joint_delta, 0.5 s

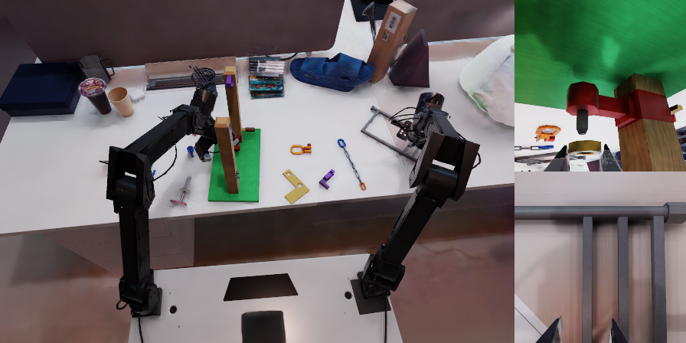R joints -28 112 83 -29 7 16, 427 -541 54, 37 -36 -86, -70 -71 0, 28. L joints -22 122 100 -40 22 -141, 461 50 81, 25 -51 -82, 91 41 1, 19. Camera -145 8 863, 52 -3 -85, -8 -100 -2

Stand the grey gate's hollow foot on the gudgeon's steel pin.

R500500500500500500501 L500506477525502501481
